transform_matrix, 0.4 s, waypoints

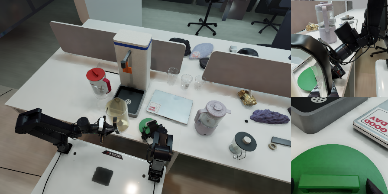R 290 -188 30, 70 58 -42, 64 -77 0, 87. L 152 -14 173, 30 -95 -2, -95 -29 -9, 11. Camera -210 -290 1056, 58 15 -80, 27 -96 1
right matrix: 0.328 0.638 0.696 0.290 0.267 -0.770 0.580 -0.188 0.906 -0.004 -0.423 0.030; gripper: 0.087
left matrix: -0.079 -0.952 0.297 0.152 -0.046 -0.294 -0.955 -0.014 0.996 -0.089 -0.020 0.173; gripper: 0.011

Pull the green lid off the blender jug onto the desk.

right matrix: 0.325 0.644 0.693 0.290 0.265 -0.765 0.587 -0.188 0.908 -0.007 -0.419 0.029; gripper: 0.088
left matrix: -0.127 -0.946 0.300 0.152 -0.066 -0.293 -0.954 -0.013 0.990 -0.140 -0.025 0.163; gripper: 0.000
